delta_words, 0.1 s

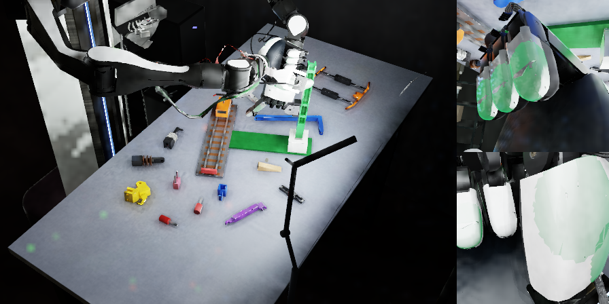R 200 806 1084, 70 72 -5, -10 2 -100, 16, tips 35 92 71, 35 51 76, 22 75 8, 38 73 -4, 53 71 -16. L 59 973 1237, -90 41 18, 7 53 -84, 95, tips 20 -133 80, 21 -12 85, 19 -74 16, 36 -73 4, 52 -73 -7. Camera 1044, 0 70 71, 100 0 0

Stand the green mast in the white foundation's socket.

R left 7 down 5 away 2 tipnear 1 tipright 1 close 9t500501500i500500500 L right 0 tipaway 0
